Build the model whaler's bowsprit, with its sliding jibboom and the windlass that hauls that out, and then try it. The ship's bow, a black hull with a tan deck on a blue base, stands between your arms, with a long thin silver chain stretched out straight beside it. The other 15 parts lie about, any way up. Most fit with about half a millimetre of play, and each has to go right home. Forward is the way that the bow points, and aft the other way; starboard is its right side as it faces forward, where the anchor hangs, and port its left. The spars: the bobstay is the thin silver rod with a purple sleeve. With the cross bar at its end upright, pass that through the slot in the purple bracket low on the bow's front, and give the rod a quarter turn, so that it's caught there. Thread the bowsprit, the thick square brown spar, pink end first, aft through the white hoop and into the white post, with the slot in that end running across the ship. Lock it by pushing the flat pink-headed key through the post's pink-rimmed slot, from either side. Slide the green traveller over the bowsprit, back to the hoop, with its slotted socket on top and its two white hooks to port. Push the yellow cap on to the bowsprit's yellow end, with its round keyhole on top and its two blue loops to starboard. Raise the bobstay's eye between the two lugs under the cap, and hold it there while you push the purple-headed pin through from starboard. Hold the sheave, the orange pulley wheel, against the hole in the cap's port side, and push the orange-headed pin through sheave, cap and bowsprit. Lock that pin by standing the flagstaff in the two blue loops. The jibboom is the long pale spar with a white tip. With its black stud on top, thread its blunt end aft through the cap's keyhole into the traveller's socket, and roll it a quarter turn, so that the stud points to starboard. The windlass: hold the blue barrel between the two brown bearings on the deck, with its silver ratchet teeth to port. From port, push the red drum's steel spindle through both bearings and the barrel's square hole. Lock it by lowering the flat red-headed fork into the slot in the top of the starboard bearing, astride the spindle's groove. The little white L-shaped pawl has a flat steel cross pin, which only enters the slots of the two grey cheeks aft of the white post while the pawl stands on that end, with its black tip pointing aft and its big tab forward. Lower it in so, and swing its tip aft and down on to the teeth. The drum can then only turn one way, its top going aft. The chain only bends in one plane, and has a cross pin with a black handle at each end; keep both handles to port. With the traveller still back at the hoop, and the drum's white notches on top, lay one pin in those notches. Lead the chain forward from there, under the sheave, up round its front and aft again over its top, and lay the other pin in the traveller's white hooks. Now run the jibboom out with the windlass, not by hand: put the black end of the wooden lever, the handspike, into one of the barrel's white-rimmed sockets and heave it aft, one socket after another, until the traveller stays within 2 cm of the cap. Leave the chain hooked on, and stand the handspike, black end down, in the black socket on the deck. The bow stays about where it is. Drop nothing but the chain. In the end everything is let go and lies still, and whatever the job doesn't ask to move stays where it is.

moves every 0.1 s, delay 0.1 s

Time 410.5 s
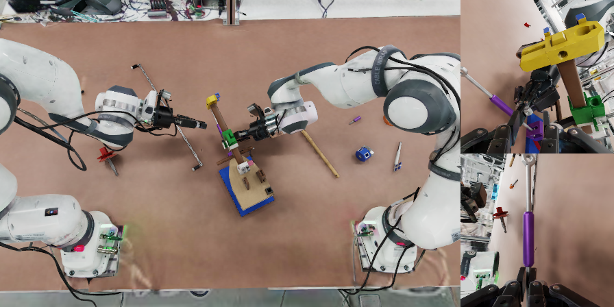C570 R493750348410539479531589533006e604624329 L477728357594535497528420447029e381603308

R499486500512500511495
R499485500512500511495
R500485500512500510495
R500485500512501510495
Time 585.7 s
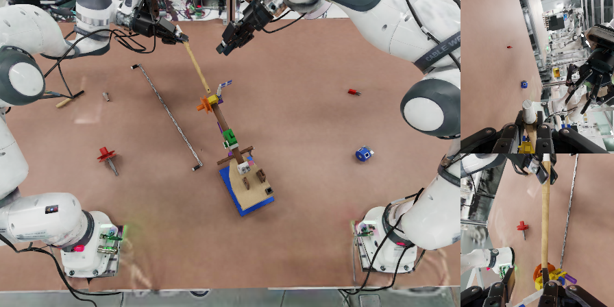C570 R493675394431561462542577548034e610614323 L461690420594519473513404477015e371629333

R530488477496493507500
R531492474496492507500
R534495469495491508500
R526496476496493507500
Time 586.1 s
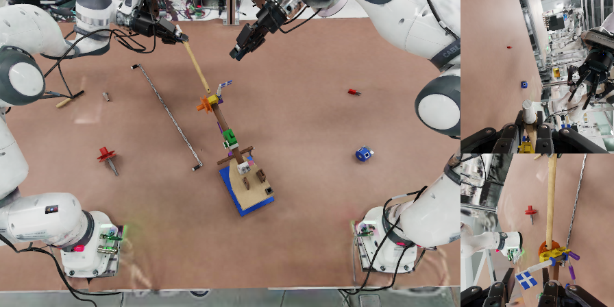C570 R504673387433557452535581547034e615611322 L461690420594519473513404477015e371629333

R525503477496493507500
R525510477495492508500
R527515474494491509500
R520512481496494508500
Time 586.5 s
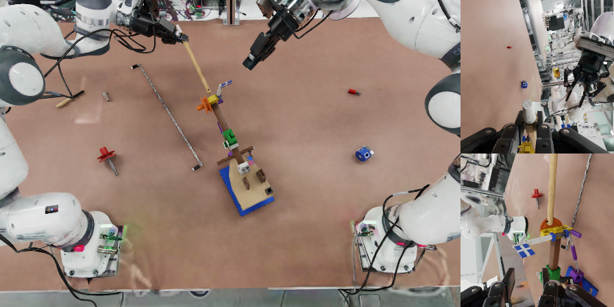C570 R513676380436552444529585545034e618609321 L461690420594519473513404477015e371629333

R518516484496494508500
R517519484495493508500
R516523484495492508500
R512521488495493508500
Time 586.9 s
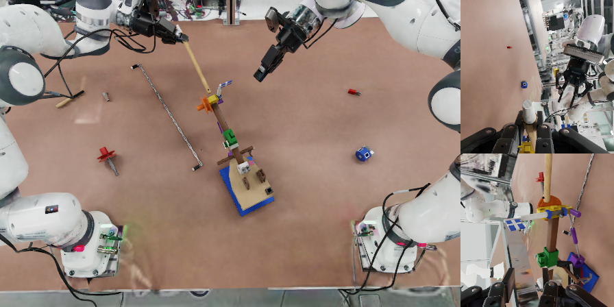C570 R521683374439546436523588542034e620609322 L461690420594519473513404477015e371629333

R510521493496494507500
R508519495497495506500
R506516497498495506500
R506514497499495505500
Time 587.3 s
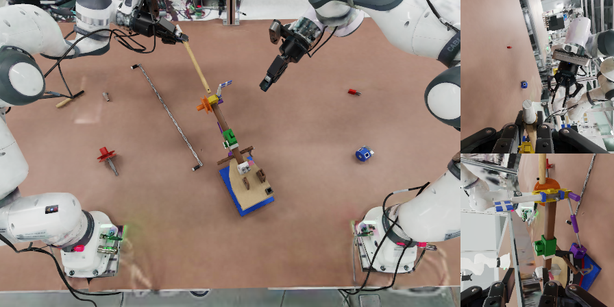C570 R526690371441540430517591538034e621611325 L461690420594519473513404477015e371629333

R505512498499496505500
R505510499500496504500
R504509500500496504500
R504509500500496504500
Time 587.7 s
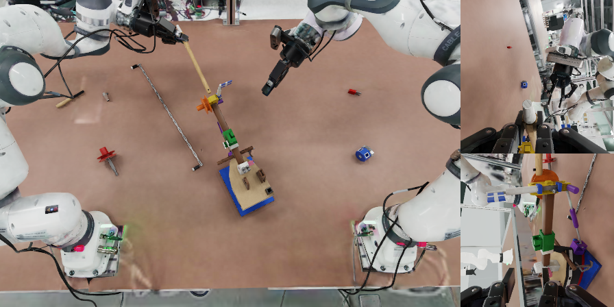C570 R527693369442538428515592536034e621613327 L461690420594519473512404477015e371629333

R504509500500497504500
R503509501500497504500
R502507502501497504500
R501504502501498504500
